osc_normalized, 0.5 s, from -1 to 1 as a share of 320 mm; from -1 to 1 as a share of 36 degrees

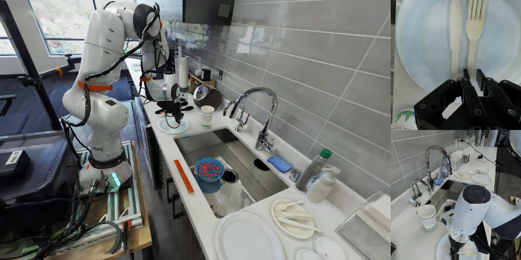R 403 364 196, 15 6 -99, -34 94 0, 20. Camera 110 -593 801, 34 75 -56, 93 -38 6

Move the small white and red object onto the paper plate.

[-0.019, 0.040, 0.125, -0.015, 0.015, 0.111, -0.32]
